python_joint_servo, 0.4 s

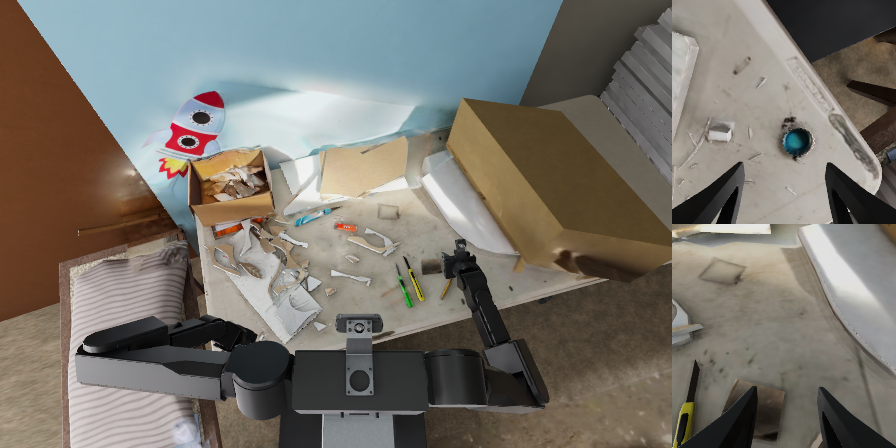R joints -2 41 11 -102 -40 -3 39, 449 -321 108, 79 18 -58, 22 -98 0, 41. L joints 58 -83 -108 124 8 -43 -27, 134 336 63, -5 -13 -99, -92 39 -1, 55. Camera -110 25 1355, 47 3 -88, 2 -100 -2
right.servo_j([-0.028, 0.711, 0.185, -1.780, -0.702, -0.061, 0.689])
right.gripper.move(0.041)
left.servo_j([1.005, -1.448, -1.891, 2.173, 0.136, -0.743, -0.467])
left.gripper.move(0.055)

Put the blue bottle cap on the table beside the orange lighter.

right.gripper.move(0.042)
left.servo_j([0.993, -1.435, -1.899, 2.153, 0.129, -0.741, -0.466])
left.gripper.move(0.056)
